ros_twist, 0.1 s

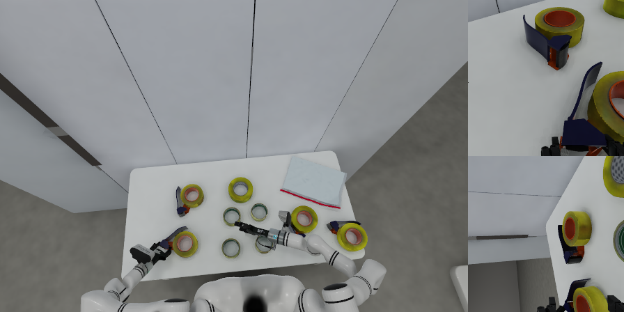R 303 21 194, 37 88 -31, -13 -28 -95, 61. L 267 396 46, 57 -29 -77, -46 -89 -1, 51. Camera 59 47 1397, 45 -2 -90, -8 -100 -2

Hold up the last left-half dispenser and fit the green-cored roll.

right_twist: {linear: {x: 0.000, y: 0.000, z: 0.000}, angular: {x: 0.00, y: 0.00, z: 0.00}}
right_gripper: {position: 0.062}
left_twist: {linear: {x: -0.002, y: 0.005, z: -0.001}, angular: {x: -0.03, y: -0.01, z: 0.03}}
left_gripper: {position: 0.062}
